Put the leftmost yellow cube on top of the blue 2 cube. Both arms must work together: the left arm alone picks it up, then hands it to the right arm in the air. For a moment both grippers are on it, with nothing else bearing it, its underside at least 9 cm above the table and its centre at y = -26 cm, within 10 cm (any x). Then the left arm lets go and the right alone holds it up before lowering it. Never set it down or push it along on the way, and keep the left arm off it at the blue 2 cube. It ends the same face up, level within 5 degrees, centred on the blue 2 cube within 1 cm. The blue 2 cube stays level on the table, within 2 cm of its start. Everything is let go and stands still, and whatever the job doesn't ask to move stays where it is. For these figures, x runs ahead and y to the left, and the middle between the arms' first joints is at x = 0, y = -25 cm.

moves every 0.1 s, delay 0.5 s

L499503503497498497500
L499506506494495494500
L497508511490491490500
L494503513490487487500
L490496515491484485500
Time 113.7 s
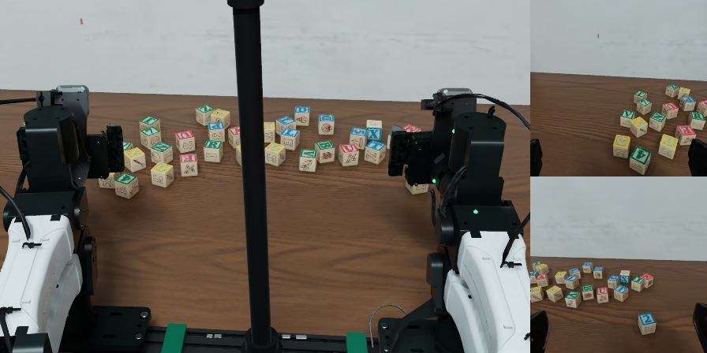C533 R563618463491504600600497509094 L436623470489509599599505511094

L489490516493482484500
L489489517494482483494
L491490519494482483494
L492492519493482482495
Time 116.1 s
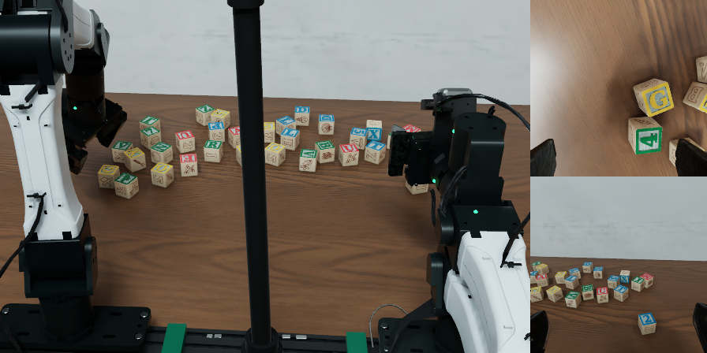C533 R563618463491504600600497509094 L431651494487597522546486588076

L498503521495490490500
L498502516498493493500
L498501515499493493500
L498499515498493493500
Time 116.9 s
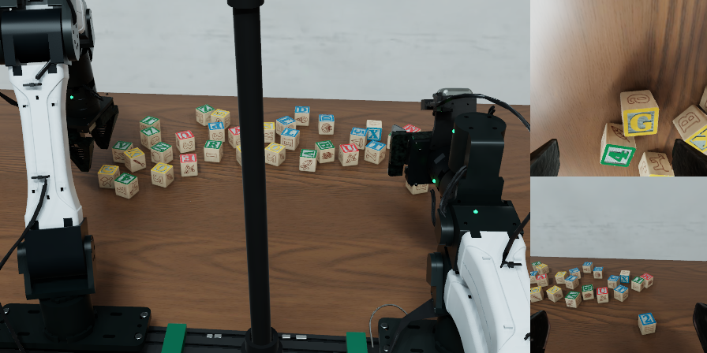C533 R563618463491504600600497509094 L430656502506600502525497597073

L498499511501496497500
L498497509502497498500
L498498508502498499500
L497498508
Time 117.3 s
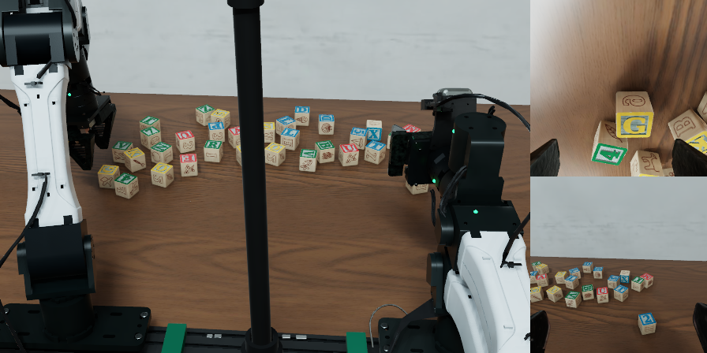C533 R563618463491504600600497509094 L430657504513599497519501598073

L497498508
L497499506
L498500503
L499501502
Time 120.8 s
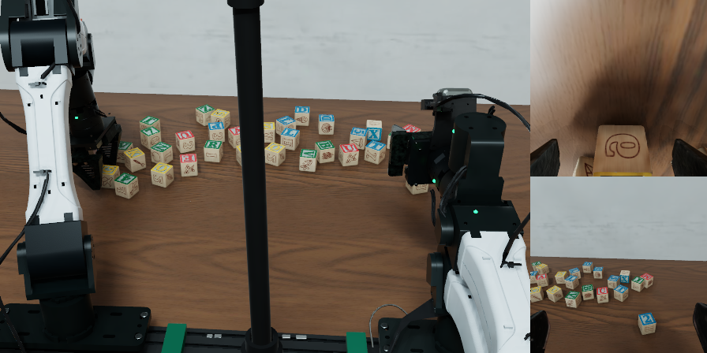C533 R563618463491504600600497509094 L432669507517598495517502599073

L500499500500500500470
L500498500500500500487
L500499500500500500490
L500499501500500500491
L500499501500500500491
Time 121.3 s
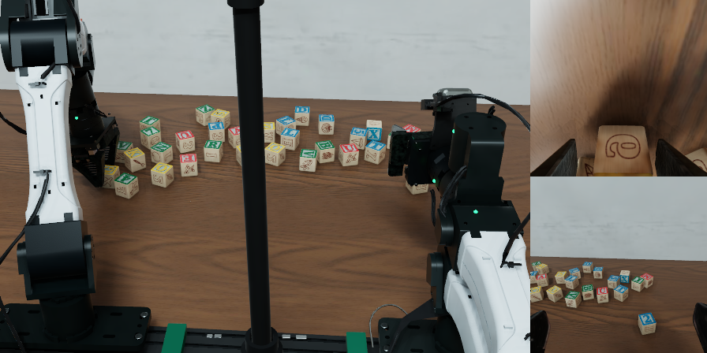C533 R563618463491504600600497509094 L432669507517598495517502599042

L501491503
L501483505
R496500504500497499500 L505470508
R493500508499494498500 L509460515504501501490
R487504514497490497500 L515457517506502501490
R482507517495487496500 L520455517508501501490
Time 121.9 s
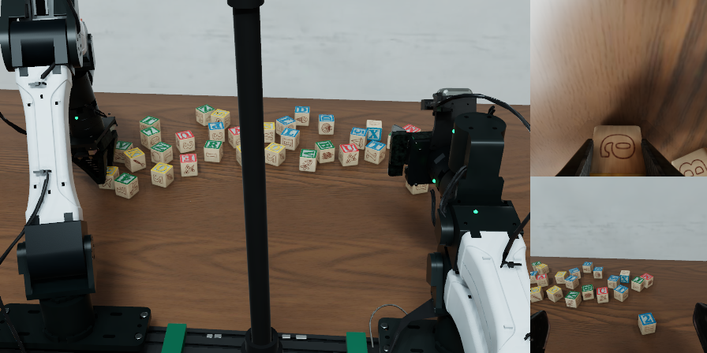C533 R563618463491504600600497509094 L432669506517598495517502599030

R478507517495484495494 L525455514508501501490
R476506516496483494494 L527455513508500502490
R474501515498482494495 L530458512508500502490
R473496515500482493500 L532462510508500501490
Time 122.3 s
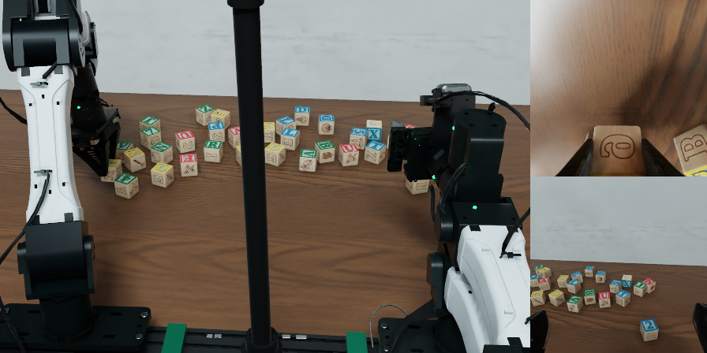C533 R562616465488502599599497512094 L434664506518598491519506598030

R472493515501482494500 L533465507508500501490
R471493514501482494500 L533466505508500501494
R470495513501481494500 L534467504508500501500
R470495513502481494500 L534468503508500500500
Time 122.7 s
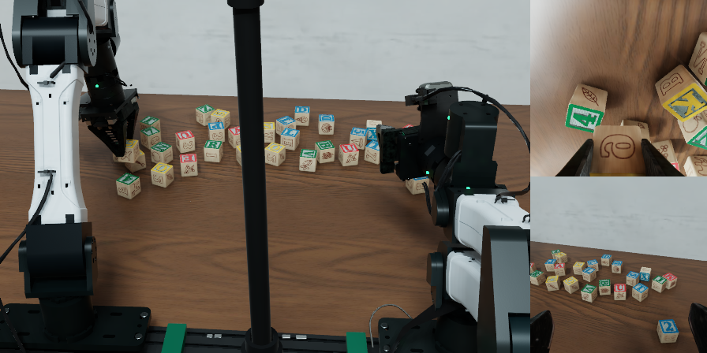C533 R557621471475510596597495525088 L443655508517598492523504597030

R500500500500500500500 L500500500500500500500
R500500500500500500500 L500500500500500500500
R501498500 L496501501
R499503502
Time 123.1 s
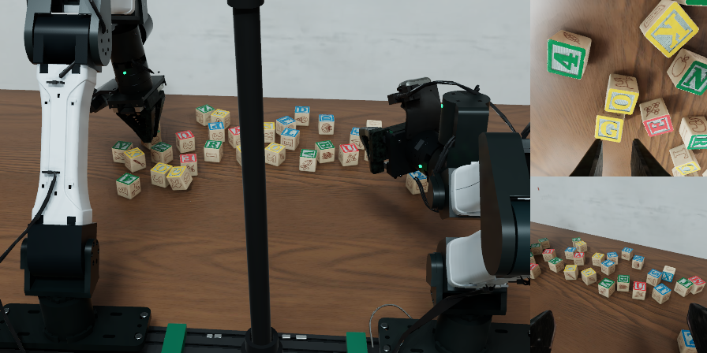C533 R550624475461515591591492540086 L456649508516599495527501596020

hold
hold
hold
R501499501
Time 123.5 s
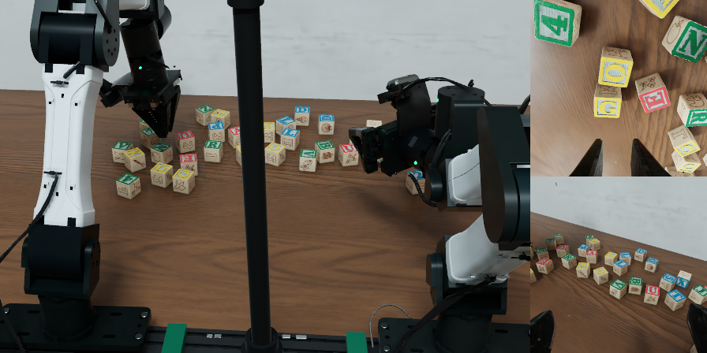C533 R547624476455516588588490547086 L461646508516599496528499596020

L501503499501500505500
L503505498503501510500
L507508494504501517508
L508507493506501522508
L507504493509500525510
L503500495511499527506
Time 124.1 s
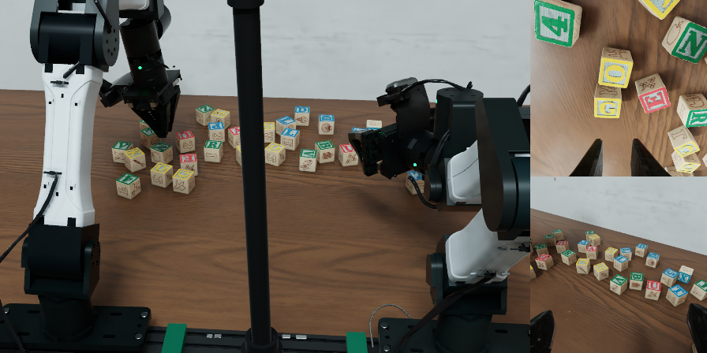C533 R547626477455518588588491547086 L461646508516599496528499596020

L501497496512498528508
L500495499514498528506
L500496500514498528508
L500499499514498528506
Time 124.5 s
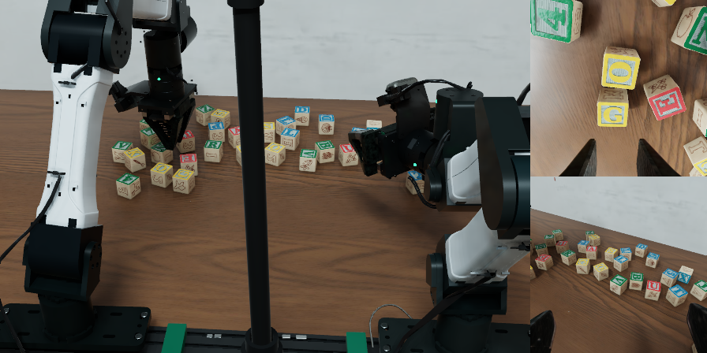C533 R547626477455518588588491547086 L465652506500600497533502594029

L499502499512498527508
L497507498510498525506
L495508498508498522500
L494503500507498516500
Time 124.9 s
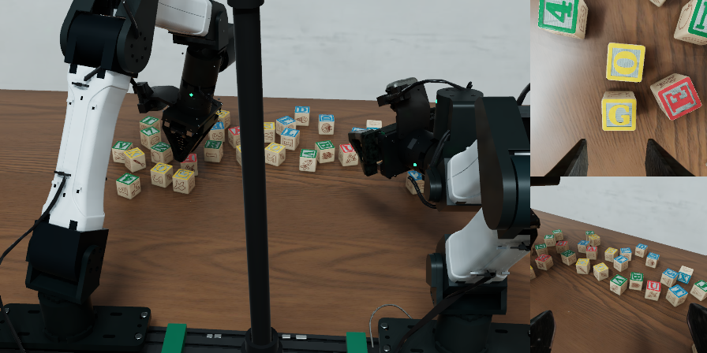C533 R547626477455518588588491547086 L470654503475597506536504593040

L495501501507498514506
L498501500506499514506
L501503500506499515500
L504503502507500515500
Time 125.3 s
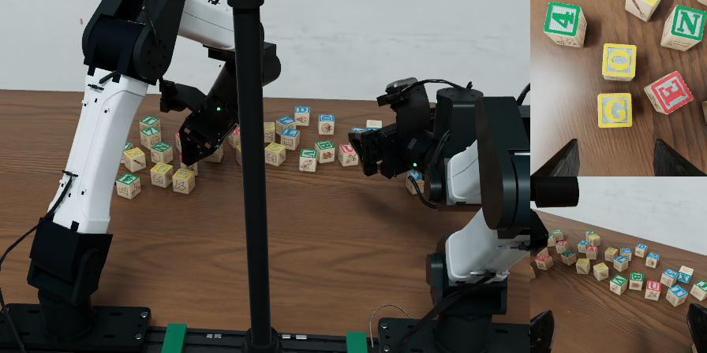C533 R547626477455518588588491547086 L473654502456588516537502593049

L504499506508500510500
L502495508508500506500
L500493508506499503500
L500494507505499503500
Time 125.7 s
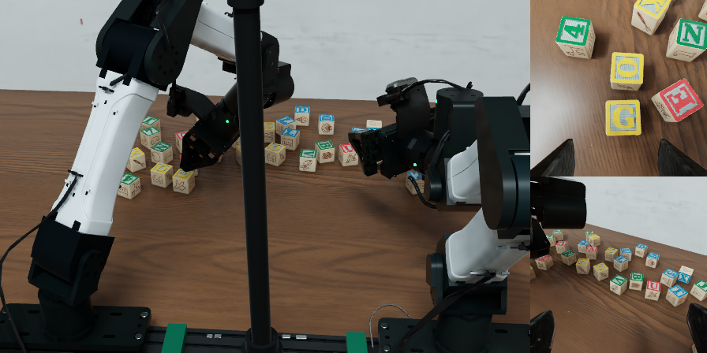C533 R547626477455518588588491547086 L472656500442579519536505593054

L501495507504500502500
L501496506504500502500
L501498504
L501499503
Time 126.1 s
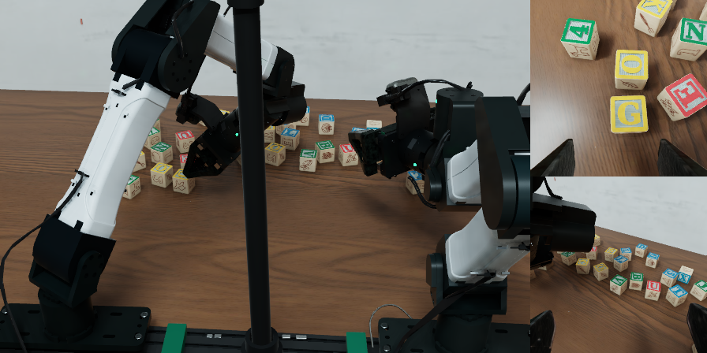C533 R547626477455518588588491547086 L473658499435573521536505593054

hold
hold
hold
hold
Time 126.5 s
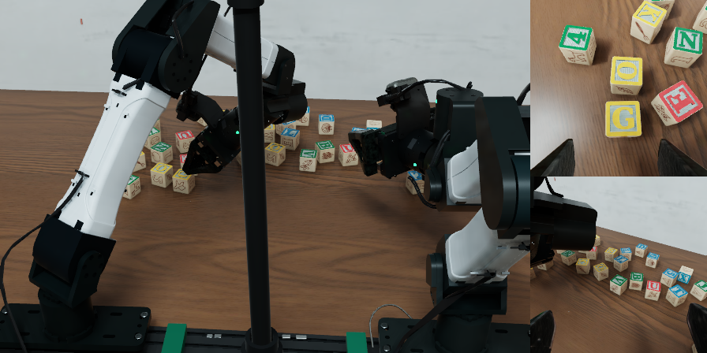C533 R547626477455518588588491547086 L473657501434571523536503593054

L496509502499499500500
L492516503499498500500
L490520504
L490515502
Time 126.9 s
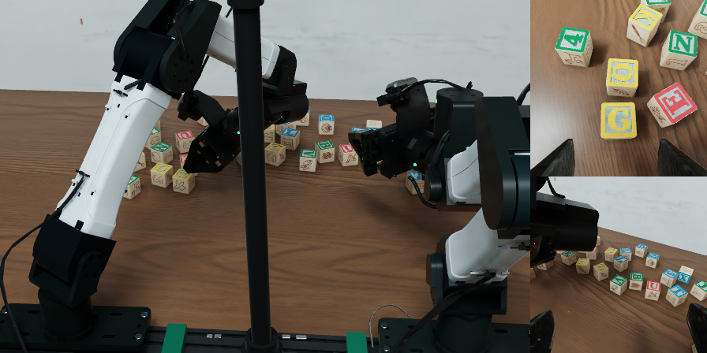C533 R547626477455518588588491547086 L473657501433570524536502593054

L487514500
L485515498497499501500
L485517497497499501500
L485516496496499502500
L486515496496500502500
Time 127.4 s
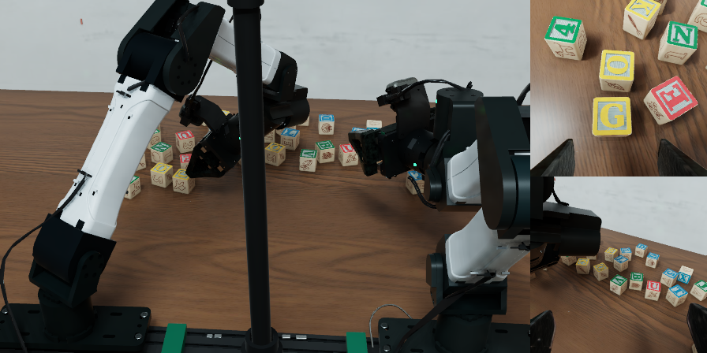C533 R547626477455518588588491547086 L474660503434571525535500594054

L486515496496500502500
L486515496496500502500
L486513496496500502500
L488510496496500502500
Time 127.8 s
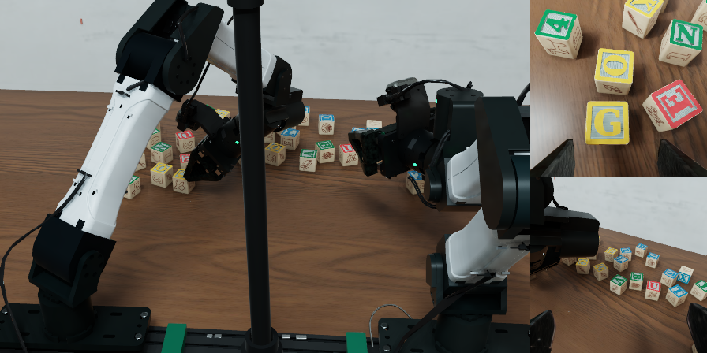C533 R547626477455518588588491547086 L473663504434571525534498594054

L489508495496500502500
L490507495496501502500
L490507496496501502500
L490507495496500502500
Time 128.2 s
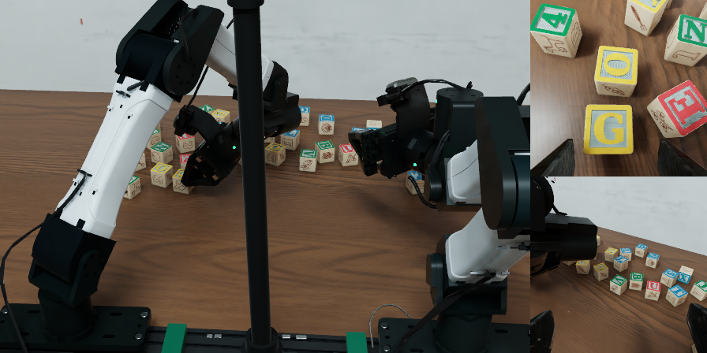C533 R547626477455518588588491547086 L471665504434571525534499594054

L492504497497500501500
L496503498
L498502499
L500501499
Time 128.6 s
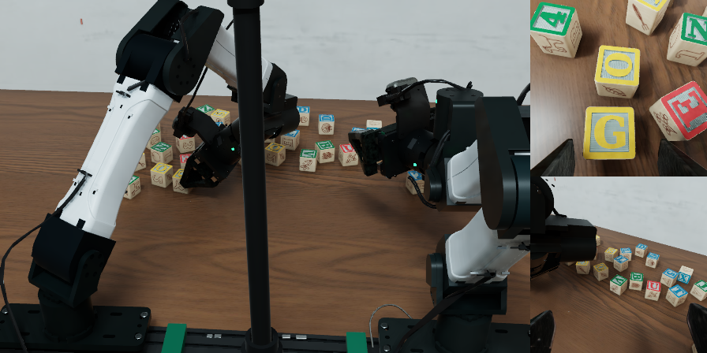C533 R547626477455518588588491547086 L471666504434571524534499594054

hold
hold
hold
hold
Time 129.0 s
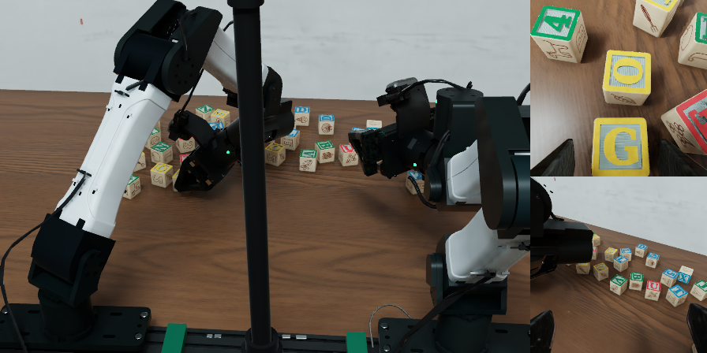C533 R547626477455518588588491547086 L468668503433571522534503594054

R500499500500500500480 L501499500500500500466
R500499500500500500480 L501499500500500500466
R500499500500500500491 L501500501501500500484
L501500501501500499491
L501500500500500500491
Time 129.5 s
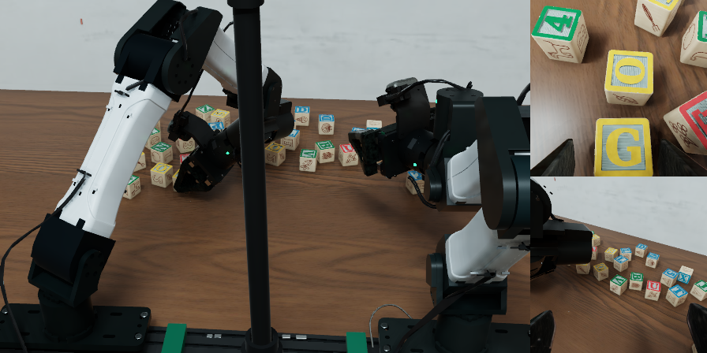C533 R547626477455518588588491547086 L468668503433571522534503594054

L500499499500500500491
L501491500
L502483500
L505470500500499497490
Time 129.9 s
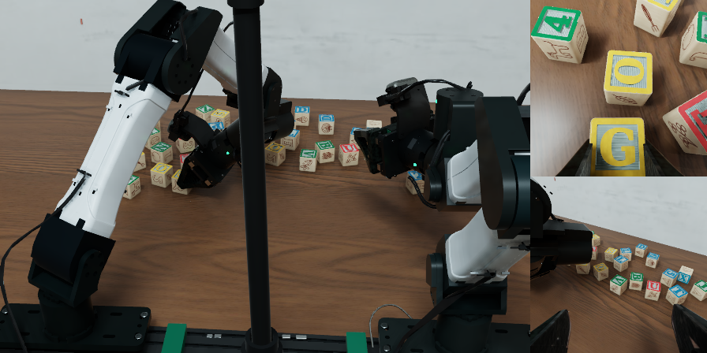C533 R547626477455518588588491547067 L468668503433571522534503594030

L509457502501499494490
L516454507502499484490
L518454509503498476490
L517461507500498473490
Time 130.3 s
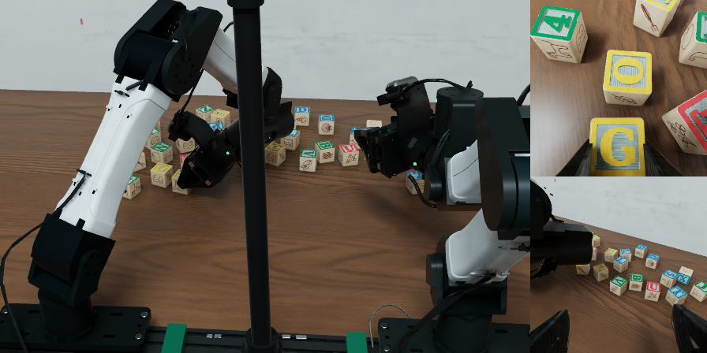C533 R547625477455518588588491547067 L468668503432570522534504594030

L515468505497499472490
L517474503496500471490
L519475502495500470490
L521473502496500470490
